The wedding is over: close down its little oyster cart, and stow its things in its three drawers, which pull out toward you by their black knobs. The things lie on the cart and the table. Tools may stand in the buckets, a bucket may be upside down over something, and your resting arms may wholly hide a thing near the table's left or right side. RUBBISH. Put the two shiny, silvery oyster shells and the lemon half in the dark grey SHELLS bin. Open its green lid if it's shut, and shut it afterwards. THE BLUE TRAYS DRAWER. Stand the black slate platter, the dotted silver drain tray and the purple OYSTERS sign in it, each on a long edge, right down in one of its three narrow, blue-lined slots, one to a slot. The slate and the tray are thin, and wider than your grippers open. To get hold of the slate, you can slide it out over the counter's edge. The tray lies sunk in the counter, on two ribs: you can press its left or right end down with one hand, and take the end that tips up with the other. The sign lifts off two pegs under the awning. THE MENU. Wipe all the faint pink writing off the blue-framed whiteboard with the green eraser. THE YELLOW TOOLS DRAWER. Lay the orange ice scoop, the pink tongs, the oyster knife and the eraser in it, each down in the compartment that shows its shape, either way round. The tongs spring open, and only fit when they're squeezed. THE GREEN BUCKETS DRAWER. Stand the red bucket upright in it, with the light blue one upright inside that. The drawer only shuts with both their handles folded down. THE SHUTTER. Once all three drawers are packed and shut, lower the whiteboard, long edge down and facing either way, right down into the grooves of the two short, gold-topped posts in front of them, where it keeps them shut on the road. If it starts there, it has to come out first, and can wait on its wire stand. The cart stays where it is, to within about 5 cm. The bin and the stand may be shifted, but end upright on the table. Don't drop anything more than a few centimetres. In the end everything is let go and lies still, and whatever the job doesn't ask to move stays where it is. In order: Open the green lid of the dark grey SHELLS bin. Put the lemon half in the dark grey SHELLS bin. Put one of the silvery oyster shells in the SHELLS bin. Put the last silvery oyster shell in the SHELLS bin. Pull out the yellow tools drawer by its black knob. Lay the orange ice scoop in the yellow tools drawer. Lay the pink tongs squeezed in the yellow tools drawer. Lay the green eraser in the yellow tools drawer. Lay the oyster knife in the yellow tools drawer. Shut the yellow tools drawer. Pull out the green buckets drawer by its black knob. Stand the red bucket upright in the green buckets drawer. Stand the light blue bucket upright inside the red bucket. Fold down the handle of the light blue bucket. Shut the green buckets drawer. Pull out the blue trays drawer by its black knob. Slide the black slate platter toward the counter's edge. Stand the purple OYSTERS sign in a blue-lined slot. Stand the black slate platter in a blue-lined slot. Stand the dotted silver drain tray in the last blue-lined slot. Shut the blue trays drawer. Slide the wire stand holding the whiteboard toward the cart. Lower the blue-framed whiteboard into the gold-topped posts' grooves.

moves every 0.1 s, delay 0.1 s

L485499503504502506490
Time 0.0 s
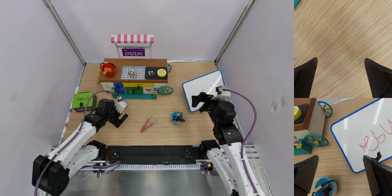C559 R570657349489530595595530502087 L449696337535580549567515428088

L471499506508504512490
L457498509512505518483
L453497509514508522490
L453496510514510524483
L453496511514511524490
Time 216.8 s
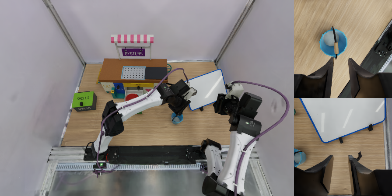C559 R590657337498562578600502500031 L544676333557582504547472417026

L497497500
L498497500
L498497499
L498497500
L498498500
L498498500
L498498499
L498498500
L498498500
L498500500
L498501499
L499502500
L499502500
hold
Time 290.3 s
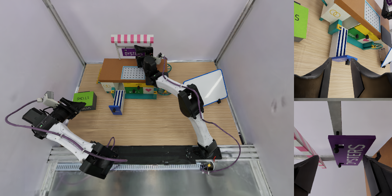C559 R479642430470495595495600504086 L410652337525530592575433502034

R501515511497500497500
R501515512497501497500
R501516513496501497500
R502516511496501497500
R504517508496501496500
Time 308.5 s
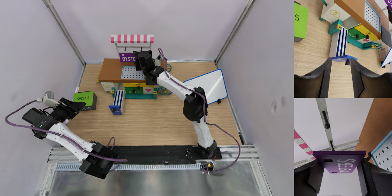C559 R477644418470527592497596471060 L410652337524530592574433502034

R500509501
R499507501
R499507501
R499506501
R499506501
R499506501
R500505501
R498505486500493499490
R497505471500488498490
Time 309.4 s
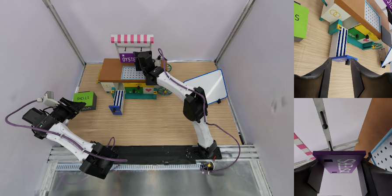C559 R477645418470527592497595470060 L410652337524530592574433502034

R496503459501483498490
R495482452504479500490
R492463449508477504490
R492460450509477505490
R493469450509477504490 L508500500498505503500
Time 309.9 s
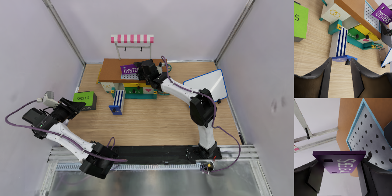C559 R478654404457535584507593465060 L410652337524530592574433502034

R492480449508476502490 L517500499496509506500
R493488451506476501490 L522499498495511509500
R493490450506476501490 L527497497494514512500
R494488449506475502490 L528497496493514513500
R495488451507476502490 L526498496492513513500
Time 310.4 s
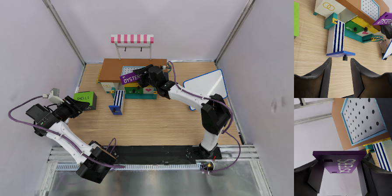C559 R477653386439533572514594469060 L417651337533535588577437496034

R495489450507475503490 L528497495492514513500
R495491449507474503490 L529497494492513514500
R495494452507476503490 L526496494493512513500
R495496451507475503490 L529495493492513514500
R495497450507474504490 L532493493491513514500
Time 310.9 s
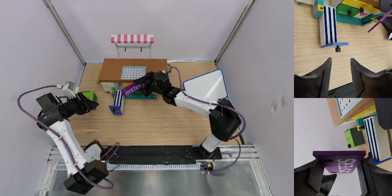C559 R478656369423532556521594473060 L429650336546547576583447483034

R495494461507479504490 L525494495492509512500
R496495463507480504490 L526494495492509512500
R495494465507480505490 L526495496491508512500
R497494469507483504490 L522496497492506511500
R497495470506483504490 L526495498493507511500
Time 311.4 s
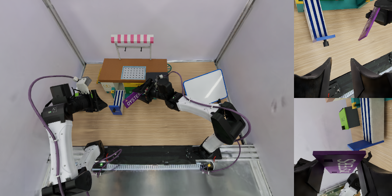C559 R477661356413531539524595479060 L444647333554558561584456467034

R497495472507483504490 L525495498493506513500
R497494475506485505490 L523494499494506512500
R497495475506485504490 L528495499495508512500
R497495476506486504490 L524499499495505512500
R497496477506487504490 L525499498495506512500
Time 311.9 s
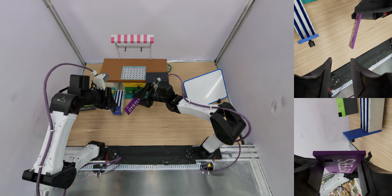C559 R477663349408529528525595483060 L457646332555570545582462457034

R498495482505489504490 L523497498497506510500
R499493487505492504490 L516498501499503509500
R499491491505494503490 L512500501499502508500
R499492493505495503490 L510499500500502506500
R500493493504495502490 L508498501501501505500
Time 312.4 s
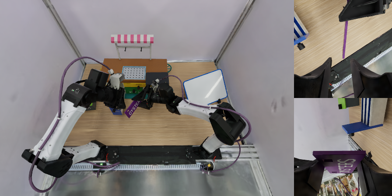C559 R476664345406527522525596486060 L467647331553578534580468450034

R500493493504495502490 L506497501501501504500
R500494494503496502490 L506497501501501504500
R500494496503497502490 L507497501501501504500
R500495498 L507497501501502504500
R500497499 L505497501502501503500
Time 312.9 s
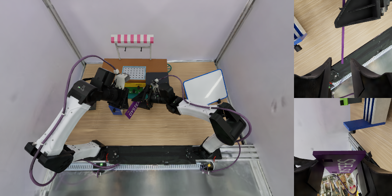C559 R476663344405525519523597490060 L470648331551581530580469448034

L502496502502500503500
L499495501503499502500
L499495501503499502500
L499495501503499502500
L499495501503499501500
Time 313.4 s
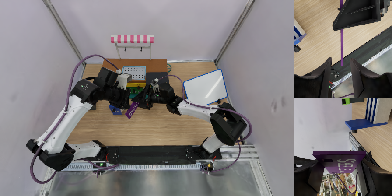C559 R476662343405524519523597491060 L471648331550582530580471447034

L499495501
L498497501
L499498501
L499498500
hold
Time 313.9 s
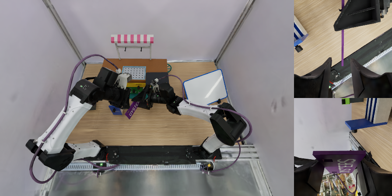C559 R476662343405524519523597491060 L471647331549582531580472447034

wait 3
L506508503
L511518507500502500500
L515525510
L516529512
L514525512
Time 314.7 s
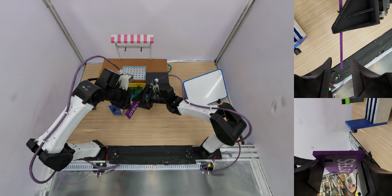C559 R476662343405524519523597491060 L473650332549581531579472446034

L513522512
L510518510
L507515508
L505513506
L504512505
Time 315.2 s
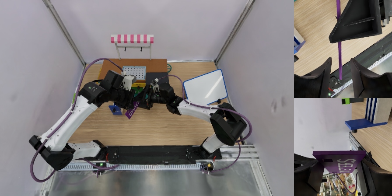C559 R476662343405524519523597491060 L476653334550580532579472445034

L503513504499500501491
L502511503499500501491
L501507502499500501482
L501501502500500500483
L501500501500500500485
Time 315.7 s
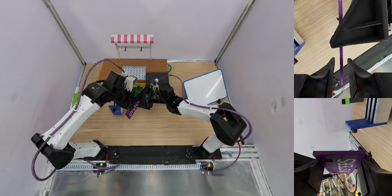C559 R476662343405524519523597491060 L477656335549581531579472446018

L500499500500500500490
L500499499500500500493
L501498498
L501498499
L501498499
R500500500499500499522 L501498499
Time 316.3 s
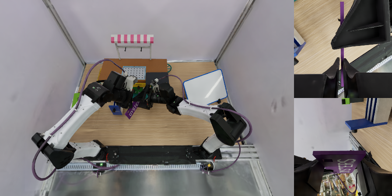C559 R476662343405524519523597491060 L476657335549581532580473446005

R500500500499500499522 L501498499
R500500500499500499521 L501498499
L501498499
hold
R500498501
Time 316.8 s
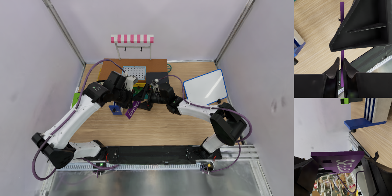C559 R476662343405525518523597490080 L477657335549582531580473446005

R499497501
R507494499
R514492498
R518490496
R520493494
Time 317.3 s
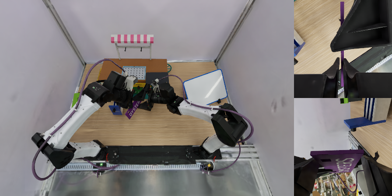C559 R477661343405525519523597490080 L477656335549581531579473446005

R518501494
R515507494
R513508494
R513508494
R513507494
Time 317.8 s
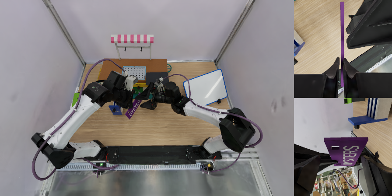C559 R482657342405523520522597490081 L477656335549581531579472446005

R513506494
R510507495
R507508495
R505509496
R504510497
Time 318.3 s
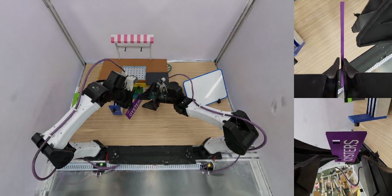C559 R485656341405523520522597490081 L477656335549581531579472446005

R504509497
R504509497
R503508497
R502505498
hold
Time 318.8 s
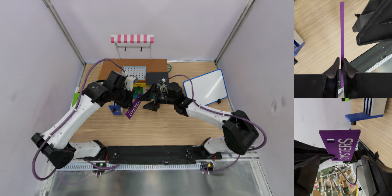C559 R486659340405525518523597490081 L477656335549581531579472446005

hold
hold
hold
R507499489 L492507512500493504496
R514499477 L484514523499486507496
R524498471502502500500 L477520533498480511496
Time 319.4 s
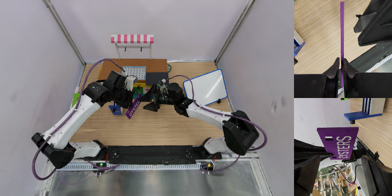C559 R487660339405525518524597490081 L477657335548582531580473447005

R530495472503504499500 L473522539498477512496
R536496485504509496500 L473518538500477512496
R541500496504512492500 L475512535501479510496
R544505506504515489500 L478507533503481509496
R547510509503516488500 L480505530503483508496
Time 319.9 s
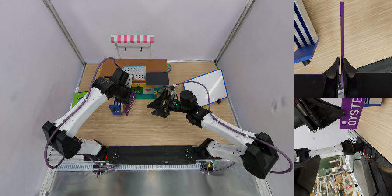C559 R500654329406523525523597497081 L469666345528590535593483468005

R547514507502516487500 L481505528503484507496
R548515506501515486500 L482505526503485507496
R548513505502515486500 L483503524503486506496
R548513505502514486500 L484502523503488505496
R547511505502514487500 L484502521503489505496
